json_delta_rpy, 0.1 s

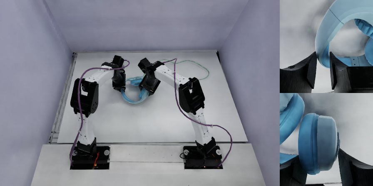R 368 -4 58, 17 7 -98, -48 -87 -15, 53. L 389 151 52, 23 -17 -96, -2 -99 17, 23. Camera -173 35 952, 51 0 -86, 0 -100 0

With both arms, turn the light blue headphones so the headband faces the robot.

{"right": {"position": {"x": 0.2, "y": -0.5, "z": 10.5}, "grip": 0.13}, "left": {"position": {"x": 0.1, "y": -0.4, "z": 10.1}, "grip": 0.00}}
